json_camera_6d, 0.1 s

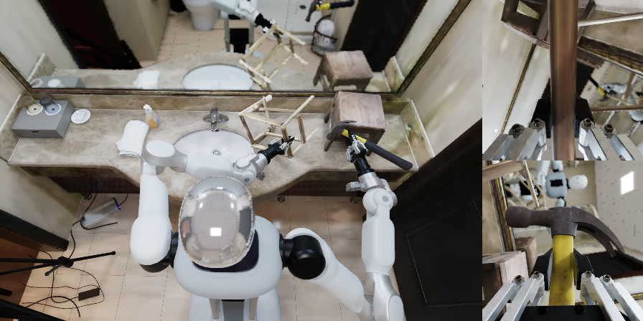R 433 -110 1099, -21 -89 41, 12 -44 -89, 27. L 231 -104 1247, 73 -50 46, -66 -34 67, 21. Camera 1294, 1 -50 -86
{"right": {"position": [0.433, -0.110, 1.099], "rotation": [-0.970, 0.140, -0.200, 0.121, -0.437, -0.891], "gripper": 0.027}, "left": {"position": [0.231, -0.104, 1.247], "rotation": [0.182, 0.793, 0.581, -0.657, -0.342, 0.672], "gripper": 0.021}}

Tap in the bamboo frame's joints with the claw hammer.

{"right": {"position": [0.433, -0.110, 1.099], "rotation": [-0.970, 0.139, -0.202, 0.123, -0.437, -0.891], "gripper": 0.000}, "left": {"position": [0.238, -0.083, 1.270], "rotation": [0.083, 0.734, 0.674, -0.674, -0.457, 0.581], "gripper": 0.000}}
